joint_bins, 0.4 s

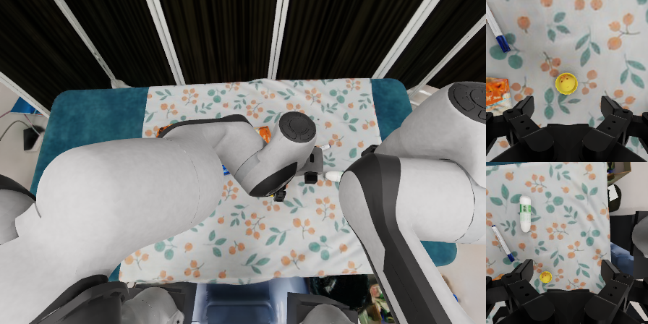R joints 0 -40 1 -153 -1 112 46, 328 -251 309, -3 -2 -100, -100 0 3, 85. L joints -12 11 -28 -134 9 144 -2, 396 -82 129, 0 0 -100, -100 -2 0, 85. Camera 156 -6 870, 36 4 -93, 9 -100 -1

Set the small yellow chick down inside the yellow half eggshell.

128 128 128 128 128 128 128 255 128 128 128 128 128 128 128 255
